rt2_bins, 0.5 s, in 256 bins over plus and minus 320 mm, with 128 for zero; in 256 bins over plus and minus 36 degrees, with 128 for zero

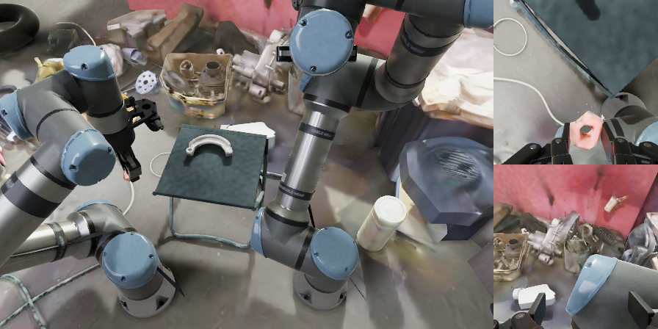R 271 -177 561, 79 -21 -58, -18 -98 11, 88. L 177 244 306, -1 0 -100, -83 -56 0, 37. Camera -341 -3 971, 63 -4 -78, -4 -100 2

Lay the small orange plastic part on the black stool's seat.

0 128 128 128 128 128 128 0 134 100 122 127 127 90 255
